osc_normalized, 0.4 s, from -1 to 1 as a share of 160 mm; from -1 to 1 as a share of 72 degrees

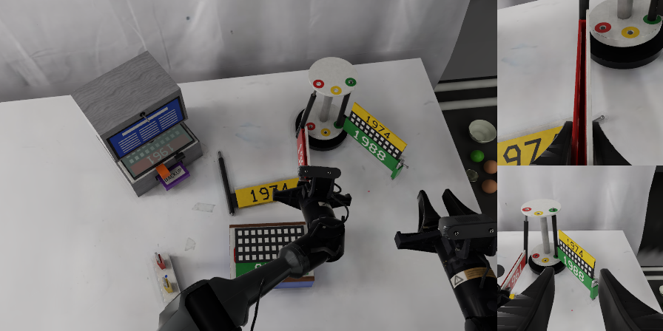R 246 -306 310, 97 -4 -25, -4 -100 -1, 33. L 412 -147 83, 81 -1 -58, -13 -98 -16, 11. Camera 3 7 944, 47 -3 -88, -11 -99 -2

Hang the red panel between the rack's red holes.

[0.000, 0.000, 0.000, 0.000, 0.000, 0.000, 0.32, 0.005, -0.016, 0.073, -0.002, -0.002, 0.000, 1.00]
